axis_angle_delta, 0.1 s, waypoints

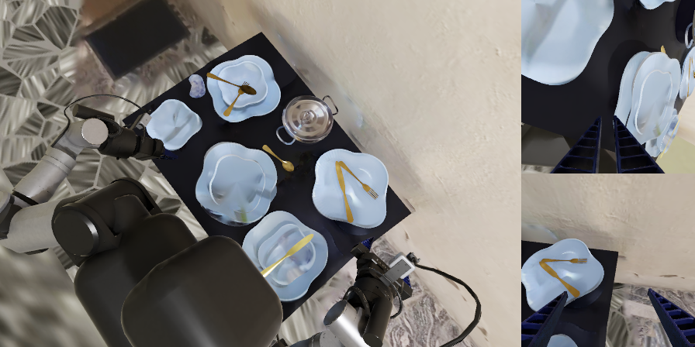R 433 -217 218, 80 14 -59, 14 -99 -4, 103. L 139 408 92, 53 -34 -78, 57 -53 62, 18. Camera 164 -13 1098, 15 19 -97, 78 -62 0

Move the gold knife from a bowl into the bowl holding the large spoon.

left position: 0.4 -2.8 0.2; rotation: 0.00 0.19 -0.98 0.9; gripper: 1.7
